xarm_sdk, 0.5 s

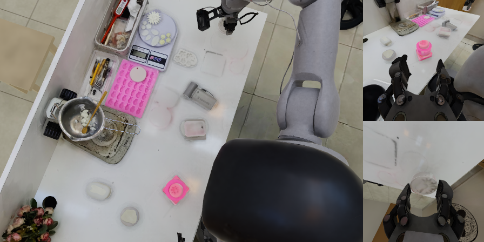R 258 -601 71, -1 0 -100, 45 -89 0, 68. L 148 146 133, 65 -71 -27, -74 -67 0, 68. Camera 228 9 1235, 6 -17 -98, -94 -33 0
right.set_servo_cartesian([258.1, -600.8, 71.0, -179.9, 0.5, 26.9])
right.set_gripper_position(476)
left.set_servo_cartesian([147.6, 145.9, 133.2, -179.1, -74.2, -48.7])
left.set_gripper_position(478)

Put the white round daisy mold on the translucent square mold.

right.set_servo_cartesian([254.5, -462.2, 95.8, -180.0, 0.3, 27.4])
right.set_gripper_position(391)
left.set_servo_cartesian([147.5, 145.9, 133.1, -179.0, -74.2, -48.8])
left.set_gripper_position(483)
